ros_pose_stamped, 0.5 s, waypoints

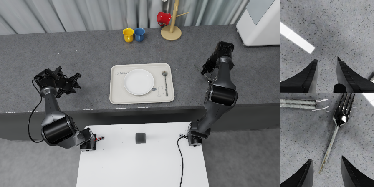R 344 -411 78, 20 -7 -98, -66 73 -19, 35. L 254 344 82, 25 -17 -95, 60 -75 29, 29. Camera -188 -5 840, 46 0 -89, -5 -100 -2
right_pose: {position: {x: 0.3436, y: -0.4109, z: 0.0776}, orientation: {x: -0.364, y: 0.925, z: -0.071, w: 0.082}}
right_gripper: {position: 0.0352}
left_pose: {position: {x: 0.2535, y: 0.3440, z: 0.0817}, orientation: {x: 0.930, y: 0.333, z: 0.092, w: 0.124}}
left_gripper: {position: 0.0287}

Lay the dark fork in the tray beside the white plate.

right_pose: {position: {x: 0.3382, y: -0.4186, z: 0.0110}, orientation: {x: -0.348, y: 0.937, z: -0.008, w: 0.008}}
right_gripper: {position: 0.0398}
left_pose: {position: {x: 0.2536, y: 0.3441, z: 0.0817}, orientation: {x: 0.930, y: 0.334, z: 0.092, w: 0.125}}
left_gripper: {position: 0.0297}
